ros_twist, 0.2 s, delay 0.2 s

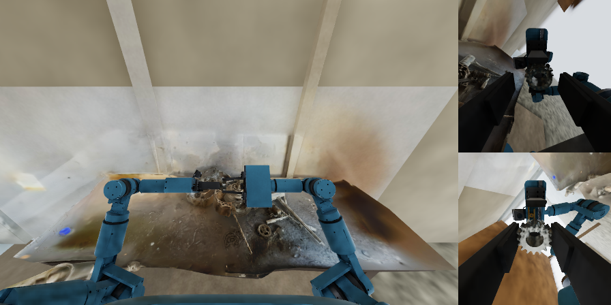R 440 15 341, 0 100 0, -71 0 -70, 35. L 440 48 339, 0 -100 0, -70 0 71, 51. Base. Camera 53 2 697, 87 0 -49, 0 -100 0

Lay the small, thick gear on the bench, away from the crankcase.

right_twist: {linear: {x: 0.000, y: 0.000, z: 0.000}, angular: {x: 0.00, y: 0.00, z: 0.00}}
right_gripper: {position: 0.028}
left_twist: {linear: {x: -0.005, y: -0.013, z: -0.002}, angular: {x: 0.00, y: 0.00, z: -0.01}}
left_gripper: {position: 0.050}
cmd_vel: {linear: {x: 0.000, y: 0.000}, angular: {z: 0.00}}
